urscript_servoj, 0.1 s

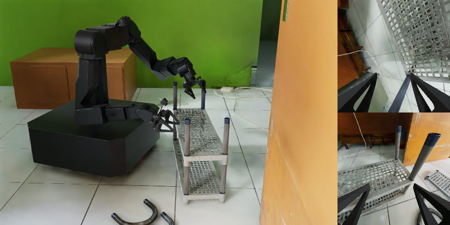R joints 3 6 -1 -104 -6 2 31, 451 -230 349, 94 3 -35, 4 -100 1, 97. L joints 29 -35 -29 103 11 -61 -69, 450 217 376, 55 -3 -83, -83 6 -55, 75. Camera 946 -1666 972, -32 88 -34, 94 34 0
servoj([0.0569, 0.1131, -0.0218, -1.8151, -0.1072, 0.0317, 0.5479]) # right
rq_move(9) # right
servoj([0.5009, -0.6129, -0.5037, 1.7966, 0.1850, -1.0623, -1.1957]) # left
rq_move(63) # left

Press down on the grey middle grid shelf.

servoj([0.0645, 0.1482, -0.0430, -1.7962, -0.1402, 0.0543, 0.5124]) # right
rq_move(20) # right
servoj([0.6057, -0.5893, -0.5463, 1.7676, 0.3007, -1.1294, -1.2587]) # left
rq_move(103) # left
